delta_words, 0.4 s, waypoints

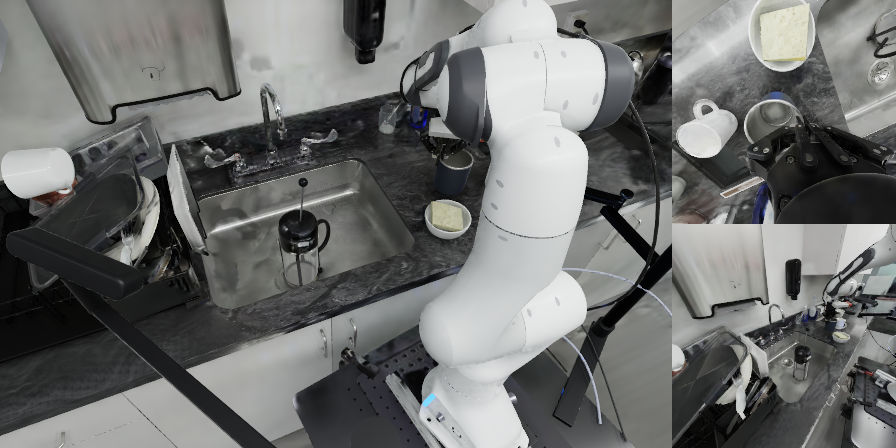R 273 750 892, -2 100 0, -99 -2 13, 6. Camera 863, 0 75 66, 100 0 0

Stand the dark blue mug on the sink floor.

R left 23 up 32 near 13 ccw 5 tipright 1 close 6
